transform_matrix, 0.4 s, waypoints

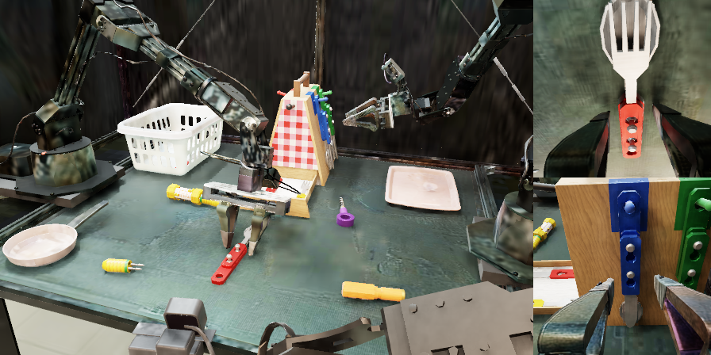R 286 -113 146, -6 97 -22, 100 6 0, 35. L -116 5 18, -24 2 -97, -2 -100 -1, 35. Camera -727 -251 432, 87 29 -40, 32 -95 0
right matrix: -0.015 0.998 -0.063 0.286 0.222 0.065 0.973 -0.113 0.975 0.001 -0.222 0.146; gripper: 0.035
left matrix: 0.971 -0.019 -0.238 -0.116 -0.016 -1.000 0.016 0.005 -0.239 -0.012 -0.971 0.018; gripper: 0.035

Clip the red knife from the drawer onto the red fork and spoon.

right matrix: -0.220 0.963 -0.156 0.234 0.349 0.227 0.909 -0.112 0.911 0.146 -0.386 0.149; gripper: 0.029
left matrix: 0.970 -0.042 -0.239 -0.116 -0.040 -0.999 0.014 0.006 -0.240 -0.004 -0.971 0.057; gripper: 0.036
